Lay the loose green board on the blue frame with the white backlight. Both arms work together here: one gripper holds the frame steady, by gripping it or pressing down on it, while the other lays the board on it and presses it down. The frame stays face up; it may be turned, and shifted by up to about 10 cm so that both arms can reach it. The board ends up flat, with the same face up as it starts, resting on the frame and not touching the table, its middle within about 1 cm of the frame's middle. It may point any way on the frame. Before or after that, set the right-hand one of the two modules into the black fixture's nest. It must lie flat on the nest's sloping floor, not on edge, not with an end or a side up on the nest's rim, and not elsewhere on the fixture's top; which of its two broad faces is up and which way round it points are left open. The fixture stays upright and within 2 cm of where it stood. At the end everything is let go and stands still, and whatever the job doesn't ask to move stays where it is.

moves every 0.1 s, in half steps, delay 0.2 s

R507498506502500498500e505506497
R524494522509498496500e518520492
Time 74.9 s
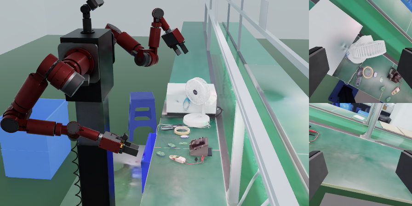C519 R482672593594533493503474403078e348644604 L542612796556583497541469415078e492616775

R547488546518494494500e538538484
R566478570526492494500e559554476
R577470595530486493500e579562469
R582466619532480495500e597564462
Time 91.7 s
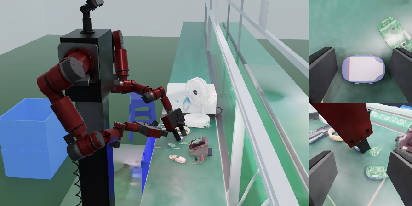C519 R511698697576538553559493419056e436662595 L537714713540588473444499417061e460659779

L511480468495560495500
L513488460495560495500
L514492458495558495500
L514492458495558495500
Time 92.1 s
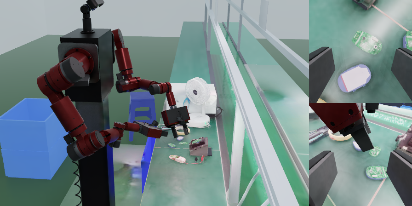C519 R511698696576538553559493419056e436662595 L536709707525585454413498450065e470655785

L512492458495560495500
L512492476497532497500
L510490492
hold
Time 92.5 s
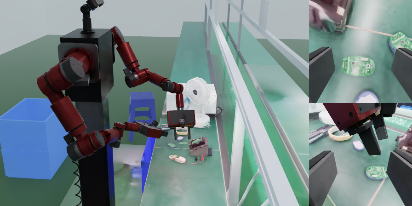C519 R511698696576538553559494419056e436662595 L538709699505583444401499489065e482643783

hold
hold
L502518500500502498494
L502536500500502500494
L500532502
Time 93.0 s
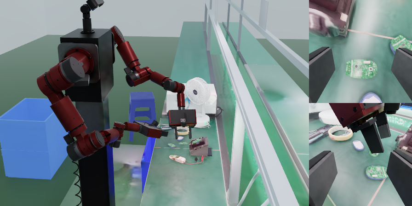C519 R511698696576538553559494419056e436662595 L538709698505583444400500491063e483640781

L500518500
L500510500
L500506500
hold
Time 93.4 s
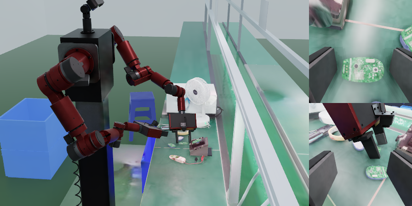C519 R511698696576538553559494419056e436662595 L538715698505583444400500491060e484638779

hold
hold
hold
L500500498500502498487
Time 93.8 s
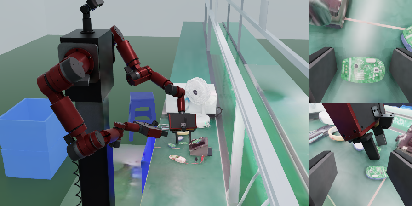C519 R511698696576538553559494419056e436662595 L538715698505583444400499491060e484638779

L500500498500502500487
L500500500500500500495
hold
hold
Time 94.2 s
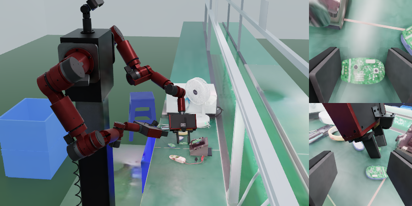C519 R511698696576538553559494419056e436662595 L539715698504583444400500492049e484637778

hold
R516506512 L500494500
R532512522 L500488500
R539512527 L497472514500510500500
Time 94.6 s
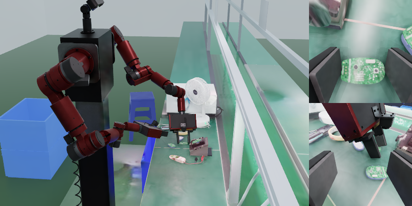C519 R511699697576538552559494419056e436662596 L539715698505583444400500492049e484638779

R540510530 L494456525500522500500
R540510530 L496472546500524500500
R539510529 L494490562500524498500
R539510527 L492500570500524498500
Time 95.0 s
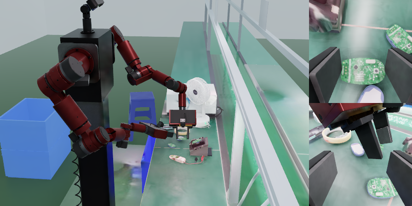C519 R519702702576538552558494419056e441660603 L537709702498583444400499503049e485638783

R540510530 L490502572500522500500
R523504517 L497502542500512500500
R506498508 L501502513
hold
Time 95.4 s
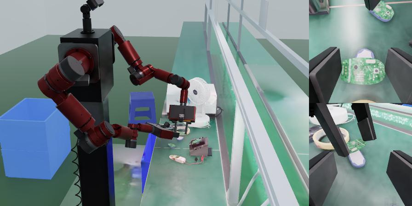C519 R527705707576538552558494419056e445658611 L535708715489583445402500519049e487640791

hold
hold
hold
R502504498500500500460
R507510497500500500460
